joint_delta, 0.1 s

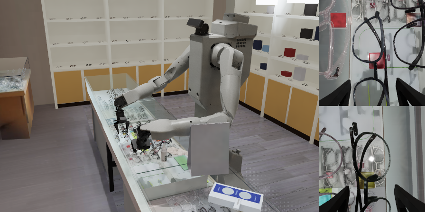R joints -36 -29 47 72 15 -24 71, 627 -99 15, -2 42 -91, 100 -2 -3, 59. L joints 25 34 -33 -77 -15 13 77, 587 191 15, -3 -54 -84, -100 -1 4, 58. Camera 990 1709 877, -31 -89 -34, -94 33 0

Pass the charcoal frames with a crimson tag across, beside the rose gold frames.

R504501500498501505493501 L499497499505498495494501
